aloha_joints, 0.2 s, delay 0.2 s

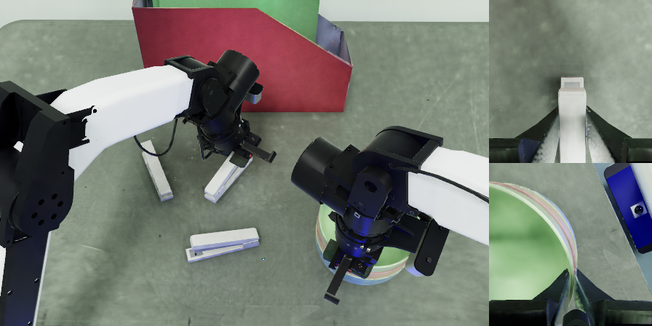R joints 49 79 62 -70 8 168, 180 -142 110, 10 -7 -99, -86 49 -12, 3. L joints -36 121 98 -46 -1 -2, 405 19 57, 27 -19 -94, -54 -84 1, 20. Camera -111 -6 691, 62 1 -78, 2 -100 0
[-0.629, 2.115, 1.713, -0.805, -0.024, -0.036, 0.23, 0.848, 1.376, 1.086, -1.227, 0.142, 2.931, 0.03]

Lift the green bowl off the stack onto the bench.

[-0.544, 2.152, 1.769, -0.841, -0.069, -0.159, 0.00, 0.846, 1.371, 1.133, -1.272, 0.139, 2.929, 0.00]
